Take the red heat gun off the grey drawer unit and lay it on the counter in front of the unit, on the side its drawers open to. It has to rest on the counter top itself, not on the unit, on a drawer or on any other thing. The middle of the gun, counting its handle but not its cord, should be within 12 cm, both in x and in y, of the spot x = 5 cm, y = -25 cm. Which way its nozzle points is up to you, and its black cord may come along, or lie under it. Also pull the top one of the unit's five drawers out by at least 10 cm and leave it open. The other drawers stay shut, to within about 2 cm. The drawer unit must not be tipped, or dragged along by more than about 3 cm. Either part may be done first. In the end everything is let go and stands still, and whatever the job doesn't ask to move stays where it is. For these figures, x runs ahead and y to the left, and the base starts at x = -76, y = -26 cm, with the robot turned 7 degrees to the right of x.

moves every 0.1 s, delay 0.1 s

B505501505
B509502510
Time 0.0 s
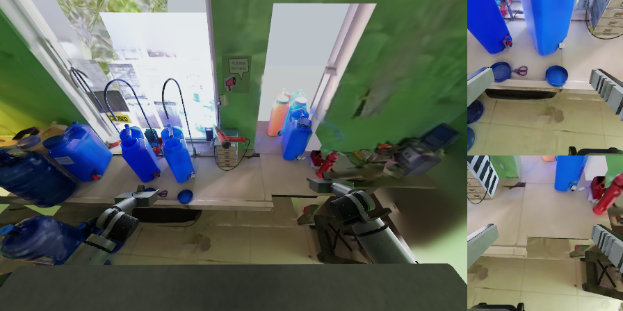C547 R603669368501567574600499500078e611635252 L389685361498566575600502502078e387637241 E500547

B514503515
B517505517
B519506518
B519506519
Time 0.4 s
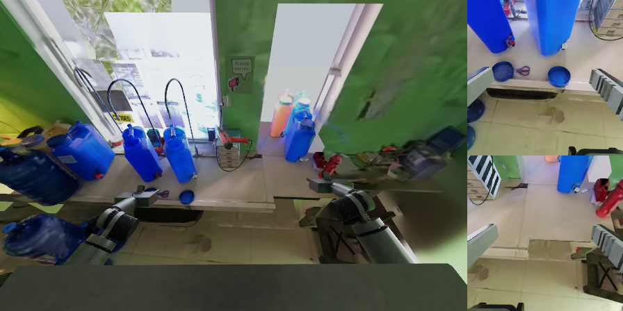C547 R603669368501567574600499500078e611635251 L389685361498566575600502502078e387637241 E500547

B519506519
B519506519
B519506519
B519506519
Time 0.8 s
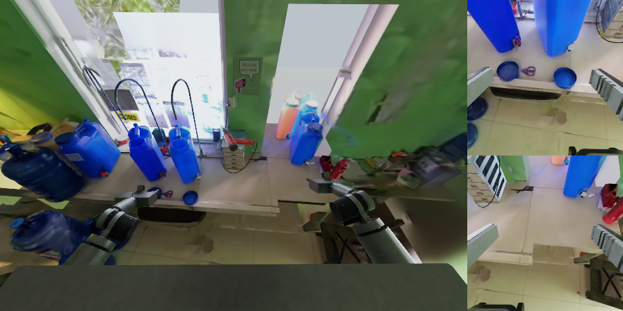C547 R603669368501567574600499500078e611635251 L389685361498566575600502502078e387637241 E500547

B519506520
B519506520
B519506520
B519506519
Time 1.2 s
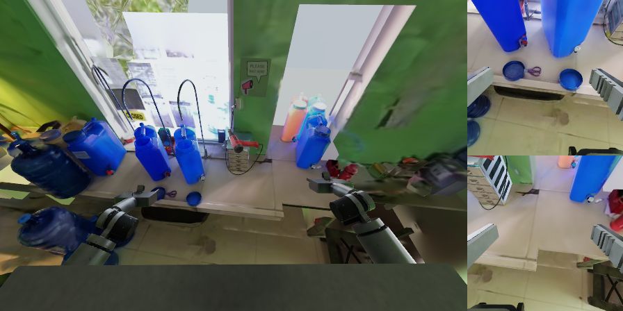C547 R603669368501567574600499500078e611635251 L389685361498566575600502502078e387637241 E500547

B519506519
B519506519
B519506519
B519506520
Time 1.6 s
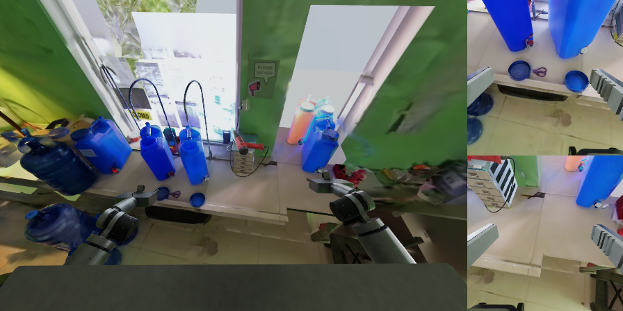C547 R603669368501567574600499500078e611635251 L389685361498566575600502502078e387637241 E500547

B519506520
B519506520
B519506519
B520506519
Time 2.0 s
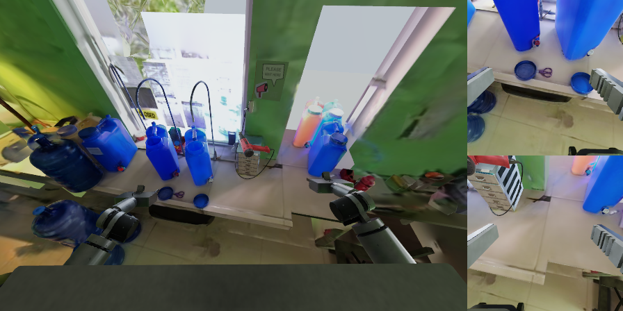C547 R603669368501567574600499500078e611635251 L389685361498566575600502502078e387637241 E500547

B520506519
B520506519
B519506520
B519506520
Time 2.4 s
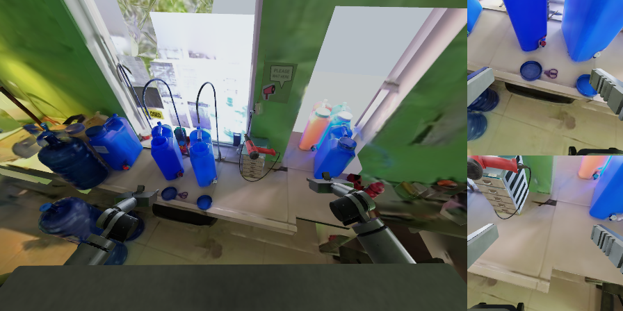C547 R603669368501567574600499500078e611635251 L389685361498566575600502502078e387637241 E500547

B519506520
B519506519
B519506519
B519506519
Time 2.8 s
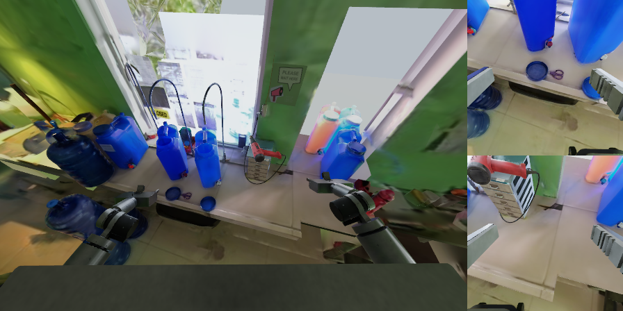C547 R603669368501567574600499500078e611635251 L389685361498566575600502502078e387637241 E500547

B519506519
B519506519
B519506519
B520506520
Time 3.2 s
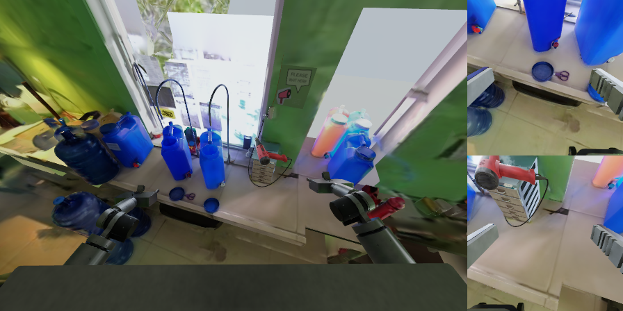C547 R603669368501567574600499500078e611635251 L389685361498566575600502502078e387637241 E500547

B520506520
B520506520
B519506519
B519506519
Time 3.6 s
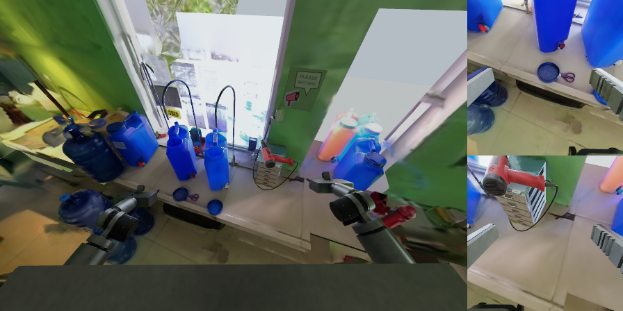C547 R603669368501567574600499500078e611635251 L389685361498566575600502502078e387637241 E500547

B519506519
B519506519
B519506520
B519506520
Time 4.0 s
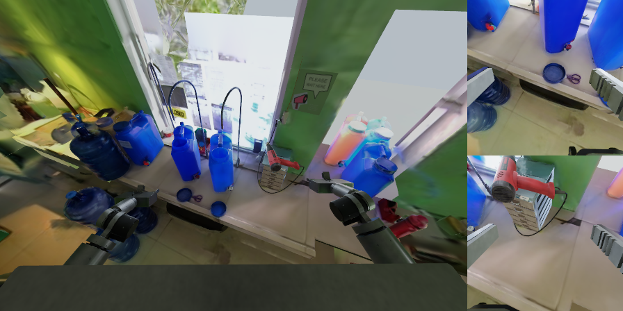C547 R603669368501567574600499500078e611635251 L389685361498566575600502502078e387637241 E500547

B519506519
B520506519
B520506519
B520506519
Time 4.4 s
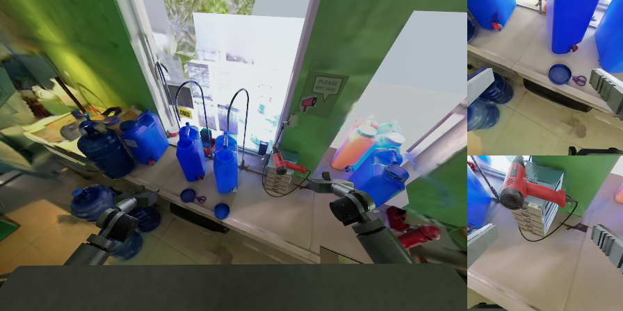C547 R603669368501567574600499500078e611635251 L389685361498566575600502502078e387637241 E500547

B520505520
B519505520
B519505520
B519506519
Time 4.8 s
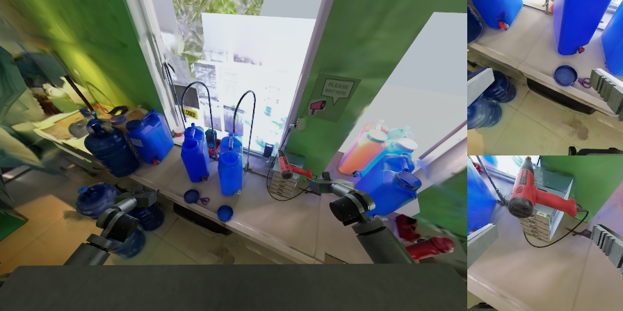C547 R603669368501567574600499500078e611635251 L389685361498566575600502502078e387637241 E500547

B519506519
B520506519
B520506519
B520506520
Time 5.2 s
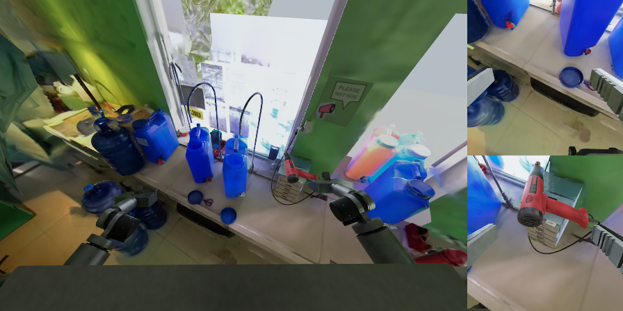C547 R603669368501567574600499500078e611635251 L389685361498566575600502502078e387637241 E500547

B520506520
B519505520
B519505519
B519505519
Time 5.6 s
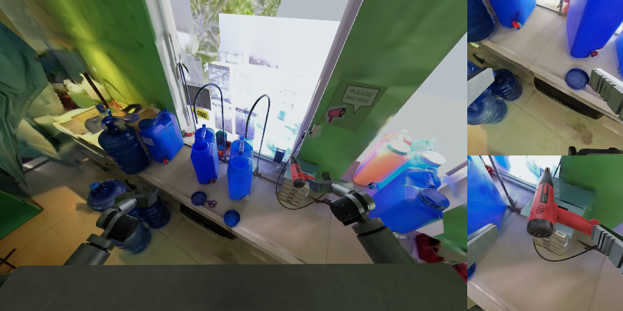C547 R603669368501567574600499500078e611635251 L389685361498566575600502502078e387637241 E500547

B519506519
B520506519
B520506520
B520506520
